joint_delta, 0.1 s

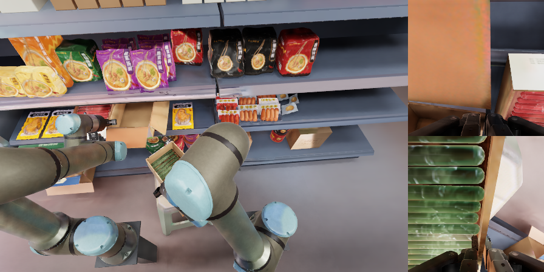R joints 140 -59 143 -209 -99 12, 245 133 -5, 47 34 -81, -59 80 0, 9. L joints 84 -85 137 -182 -92 -5, 533 377 150, 63 -9 -77, 4 100 -8, 6. Camera -142 -49 945, 57 -3 -82, -8 -100 -1

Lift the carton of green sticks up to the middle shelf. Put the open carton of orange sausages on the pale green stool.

R516474488549478535491 L525361577550448551494
